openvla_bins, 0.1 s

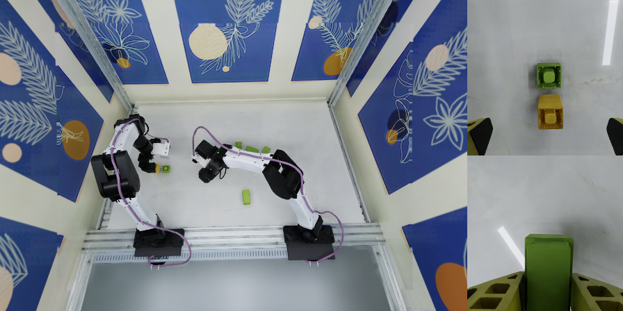R -124 93 1008, -37 40 84, 58 -61 55, 31. L -349 22 996, 16 51 84, 0 86 -52, 93. Camera 965, -1 -51 -86

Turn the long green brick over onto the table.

134 126 126 120 122 139 0 138 128 126 129 138 122 255
